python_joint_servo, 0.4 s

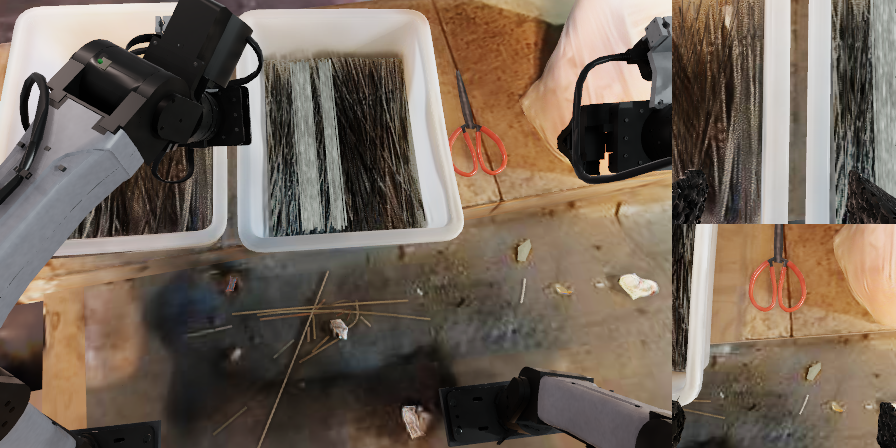R joints -13 78 99 -84 -6 -12, 282 -354 303, 46 0 -89, 1 -100 0, 94. L joints -35 108 107 -63 -16 -31, 394 92 210, 50 -1 -87, -2 -100 0, 68. Camera 53 -3 743, 33 -9 -94, -10 -99 6
right.servo_j([-0.234, 1.368, 1.732, -1.462, -0.108, -0.215])
right.gripper.move(0.094)
left.servo_j([-0.614, 1.876, 1.862, -1.108, -0.279, -0.535])
left.gripper.move(0.068)

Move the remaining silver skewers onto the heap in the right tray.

left.servo_j([-0.613, 1.878, 1.858, -1.115, -0.275, -0.531])
left.gripper.move(0.069)
